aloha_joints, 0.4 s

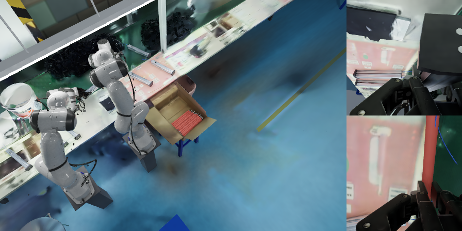R joints 7 18 -24 -121 10 136 57, 548 -430 129, -1 1 -100, 99 14 -1, 14. L joints 110 -27 -143 -120 -97 138 118, 505 -172 137, 14 -70 -70, 98 19 0, 32. Camera -677 -28 1675, 34 -30 -89, -64 -76 1
[1.916, -0.469, -2.499, -2.090, -1.696, 2.417, 2.067, 0.36, 0.122, 0.307, -0.416, -2.115, 0.181, 2.375, 1.000, 0.16]

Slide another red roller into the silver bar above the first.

[1.917, -0.470, -2.497, -2.090, -1.693, 2.416, 2.066, 0.00, 0.134, 0.299, -0.405, -2.121, 0.174, 2.386, 0.984, 0.00]
